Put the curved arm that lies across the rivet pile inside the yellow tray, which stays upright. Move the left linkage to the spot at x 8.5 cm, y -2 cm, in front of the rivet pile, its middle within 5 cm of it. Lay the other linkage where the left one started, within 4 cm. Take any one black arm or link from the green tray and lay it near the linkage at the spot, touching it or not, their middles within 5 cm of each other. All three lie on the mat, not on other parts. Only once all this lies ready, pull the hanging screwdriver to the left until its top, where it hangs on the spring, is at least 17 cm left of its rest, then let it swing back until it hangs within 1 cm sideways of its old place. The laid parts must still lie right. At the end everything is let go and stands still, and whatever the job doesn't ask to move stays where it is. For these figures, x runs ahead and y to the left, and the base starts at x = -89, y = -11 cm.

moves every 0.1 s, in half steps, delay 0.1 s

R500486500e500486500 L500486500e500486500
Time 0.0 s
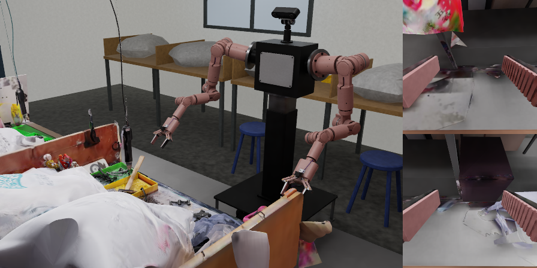C520 R433723793448567447428499569080e521667885 L595721634448565445428502570081e687667723 E500536

R499468496e499472499 L506472497e503472500
R499462496e499464499 L506464497e503464500
R500462497e499464499 L504464499e501464499
R500462497e499464499 L503464497e501464499
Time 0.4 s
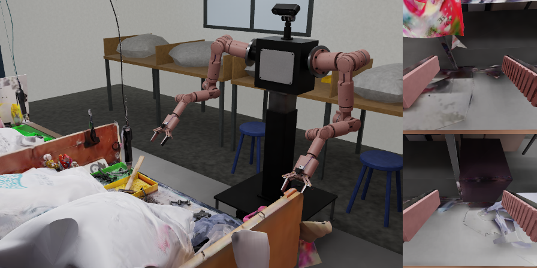C520 R433718793448567447428499570080e521663885 L595716634448565445428502570081e687662723 E500536

R500462497e499464499 L501464499e500464500
R499462499e499464499 L501464499e500464500
R497464497e499464499 L501464499e500464500
R499464496e499464499 L500466500e500464500
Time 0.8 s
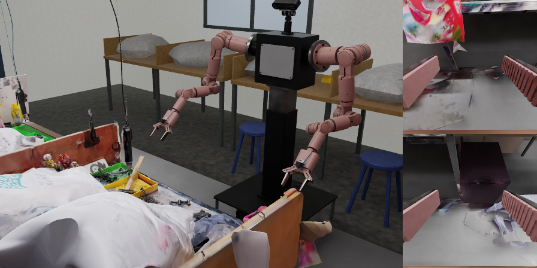C520 R433711793448567447428499570080e521656885 L594708634448565445428502570081e687655723 E500536

R500462497e500466500 L500466500e501464499
R500466497e500470500 L501468499e501470499
R500480497e499482499 L501482499e500482500
R500492497e499494499 L501494499e500494500
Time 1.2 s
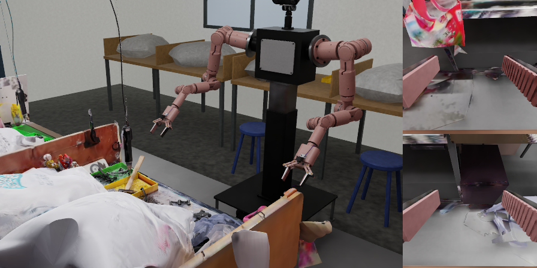C520 R433705793448567447428499570080e521650885 L595702634448565445428502570081e687649723 E500536

R497496497e500498497 Le501498501
R497496497e500498497 Le501498501
R500496497e500498500 Le501498501
hold
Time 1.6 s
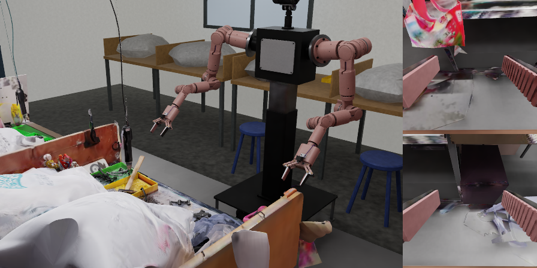C520 R433705793448567447428499569080e521650885 L595702634448565445428502570081e688649723 E500536

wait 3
R521492507500508494460 L491496520499510499460
R541486513502516487460 L482494539497518500460
R569476519502526479463 L471494565496530499460
R594466525500536475481 L459490587494542497478
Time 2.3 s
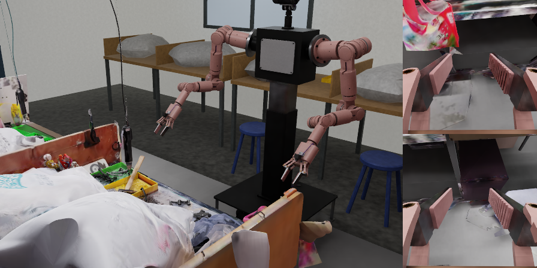C520 R439703795449571452435503576045e529650880 L591701640443565449436503577044e691648722 E500536

R603464526500538472495 L456488596493546496494
R606464528502540470500 L455490600493546496500
R606462528502540470500 L453490601494546497500
R607462527500540469500 L453488601494548497500
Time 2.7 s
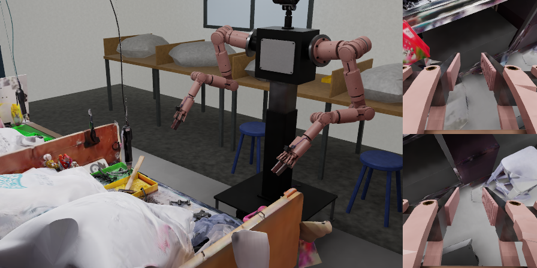C520 R462696803454583470463512592033e550647865 L581699661430564469466509594030e699646714 E500536

R606462526502540470500 L455488600492548497500
R609462526502538470500e537470464 L455488600492548497500
R609462526500540469500e523478478 L453488598493548496500
R601462530503538472500 L453488598493546496500
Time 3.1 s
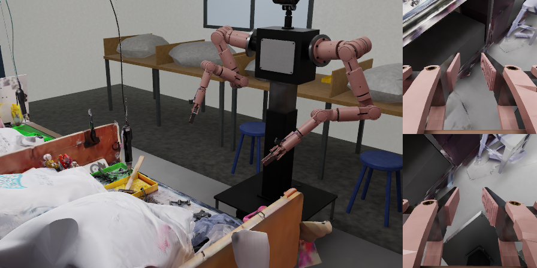C520 R486689810468593484497516599033e562639853 L571697684424565493503514599030e700641700 E500536

R556478512502520484500e512486486 L472490555496526499500e474484461
R555480511499520484500e501496496 L471490553494526500500
R541484513500516489500e497498500 L480494542496522499500e474484470
R554480512500518486500 L474490553496526499500
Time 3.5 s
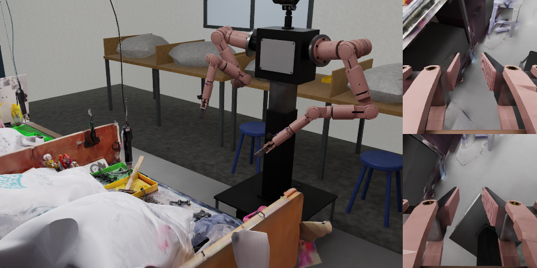C520 R501683814479597491519513597033e565635849 L564695699425566509527518595030e691637689 E500536

R562478518503524483500 L458488588493542498500
R549482511500518486500e477512502 L450482598493548498500
R524490505499508493500e450536523 L449480597493548498500
R494496503e467522515 L449482597492548497500
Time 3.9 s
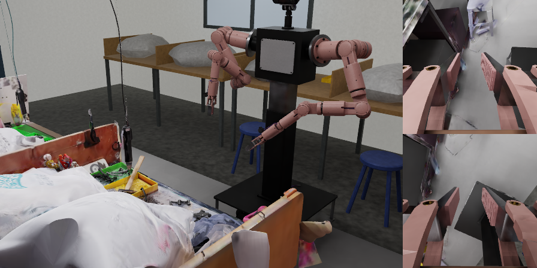C520 R512680817489599494533509594033e564636849 L556693718433568528555521581030e676630681 E500536

L450484593492544497500
L452482588493542498500e396474519
L464484566496532499500e427496531
Re464518512 L474486548500520500500
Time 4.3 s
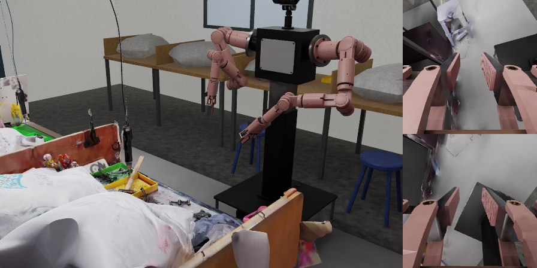C520 R512680817489599494533510594033e560639851 L548692738447572545579523556030e654622679 E500536

Re463518514 L487492524500510500500
R493498501 L494496506
Le503508506
Le506508506
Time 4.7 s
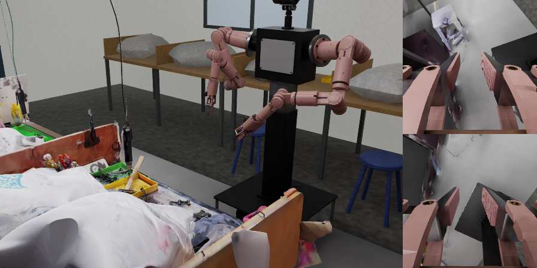C520 R512679817488599493533510594033e557641852 L545690741450572548583524551030e648621681 E500536

hold
hold
hold
hold
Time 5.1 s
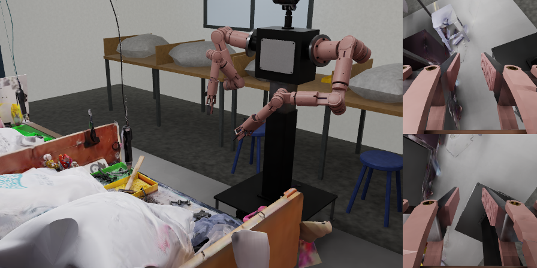C520 R512679817488599493534510594033e556641853 L544690741450572548583524551030e648622682 E500536

B505501500
B510502500
B515502500
B518503500
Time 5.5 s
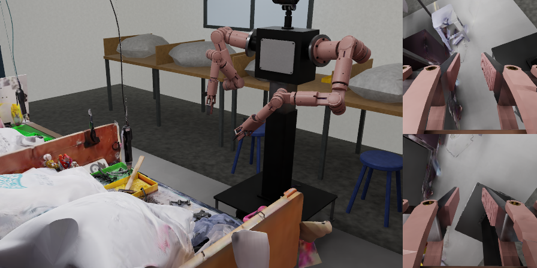C520 R511679816488599493534510594033e555641852 L544690740450572548583524551030e648622681 E500536

B519503500
B519503500
B520503500
B520503500
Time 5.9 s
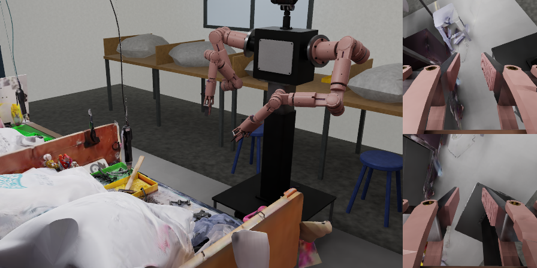C520 R508679813488599493534510594033e552641848 L541690737450572548583524551030e645622677 E500536

B520503500
B520504500
B519504500
B519504500
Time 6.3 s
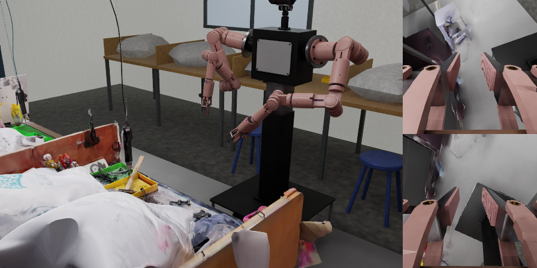C520 R505679808488599493534510594033e549641844 L538690732450572548583524551030e642622673 E500536

B519503500
B519503500
B519503500
B519503500
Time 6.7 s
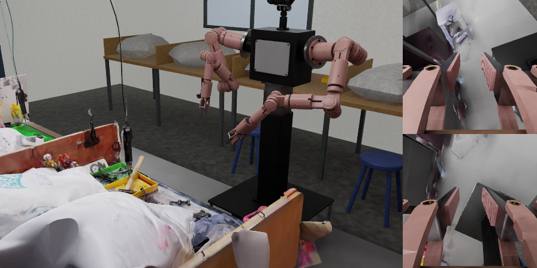C520 R502679804488599493534510594033e546641840 L535690728450572548583524551030e639622669 E500536

B519504500
B520504500
B520504500
B520503500
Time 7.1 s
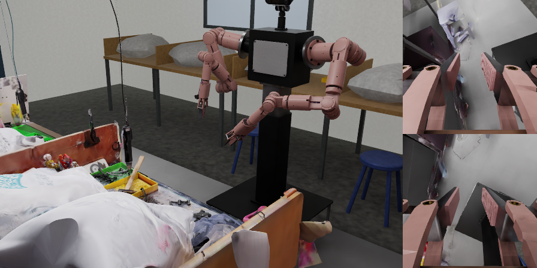C520 R499679800488599493534510594033e543641836 L532690724450572548583524551030e636622665 E500536

B520503500
B519503500
B519503500
B519503500
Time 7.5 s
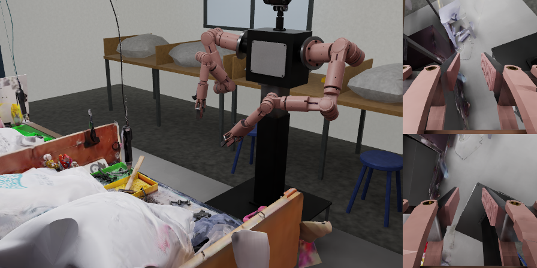C520 R496679796488599493534510594033e540641831 L529690720450572548583524551030e633622661 E500536

B519504500
B520504500
B520504500
B520503500
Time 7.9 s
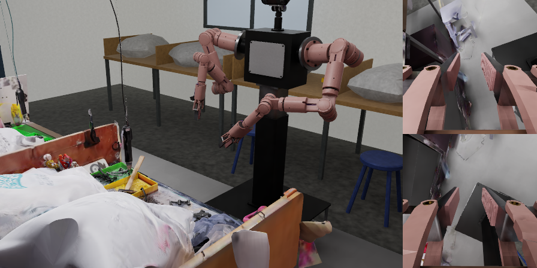C520 R493679792488599493534510594033e537641827 L526690716450572548583524551030e630622656 E500536

B519503500
B519503500
B519503500
B519503500
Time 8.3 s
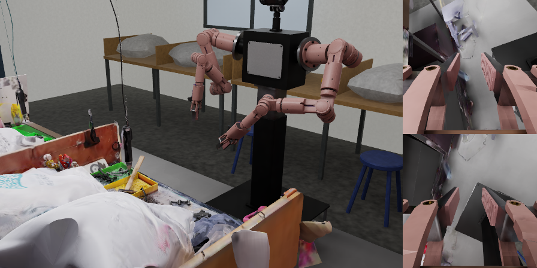C520 R490679788488599493534510594033e534641823 L523690712450572548583524551030e627622652 E500536

B519504500
B519504500
B520504500
B520503500
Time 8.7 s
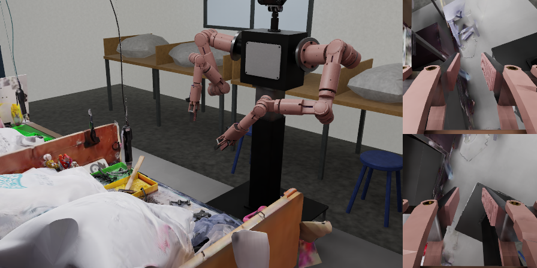C520 R487679783488599493534510594033e531641819 L520690707450572548583524551030e624622648 E500536

B520503500
B520503500
B519503500
B519504500
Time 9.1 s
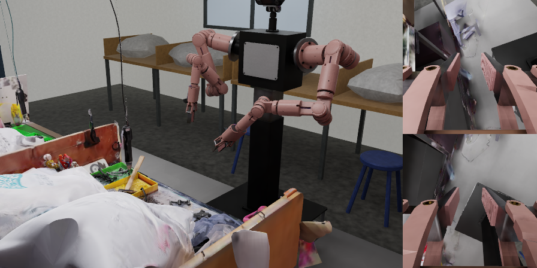C520 R484679779488599493534510594033e528641815 L517690703450572548583524551030e621622644 E500536

B519504500
B519504500
B519503500
B519503500
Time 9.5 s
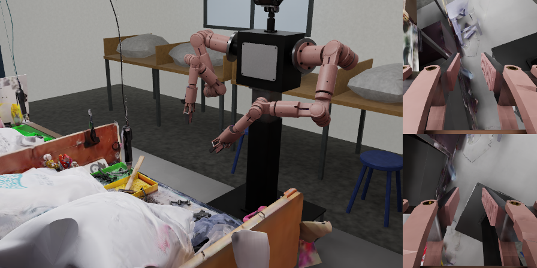C520 R481679775488599493534510594033e525641811 L514690699450572548583524551030e618622640 E500536

B520503500
B520503500
B520503500
B520503500
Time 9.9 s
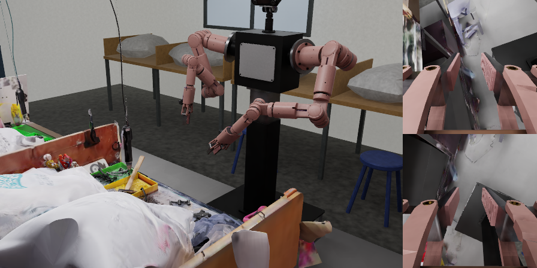C520 R478679771488599493534510594033e522641807 L511690695450572548583524551030e615622636 E500536

B519504500
B519504500
B519504500
B519503500
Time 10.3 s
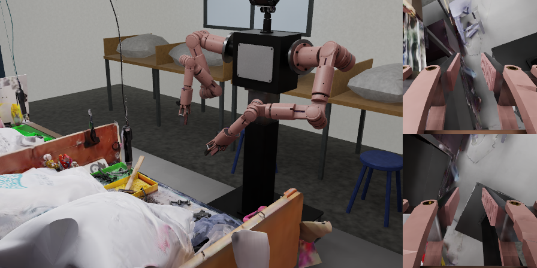C520 R475679767488599493534510594033e519641802 L508690691450572548583524551030e612622632 E500536

B519503500
B519503500
B519503500
B520504500
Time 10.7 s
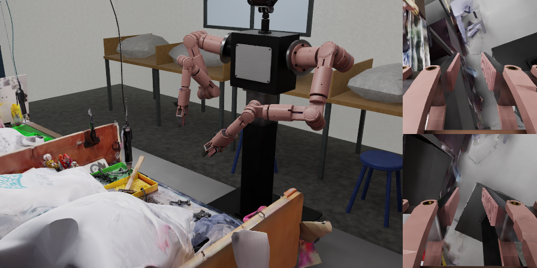C520 R472679763488599493534510594033e516641798 L505690687450572548583524551030e609622627 E500536

B520504500
B520504500
B520503500
B519503500
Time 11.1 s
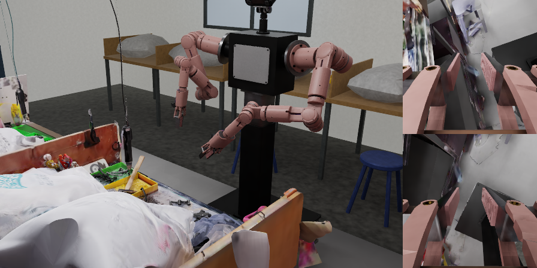C520 R469679758488599493534510594033e513641794 L502690682450572548583524551030e606622623 E500536

B519503500
B519503500
B519503500
B519504500
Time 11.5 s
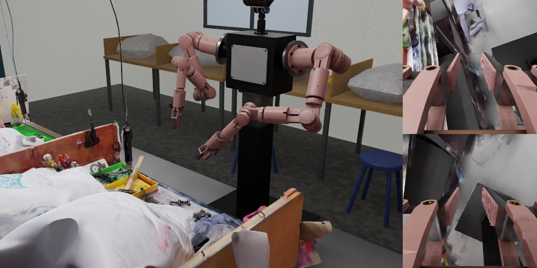C520 R466679754488599493534510594033e510641790 L499690678450572548583524551030e603622619 E500536

B519504500
B520504500
B520503500
B520503500
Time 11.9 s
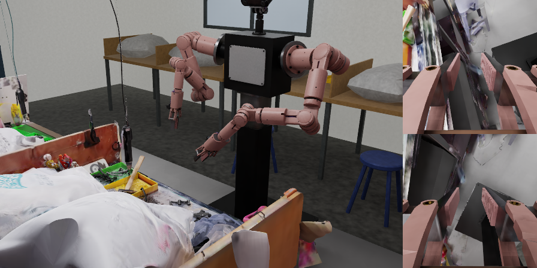C520 R463679750488599493534510594033e507641786 L496690674450572548583524551030e600622615 E500536

B520503500
B519503500
B519504500
B519504500
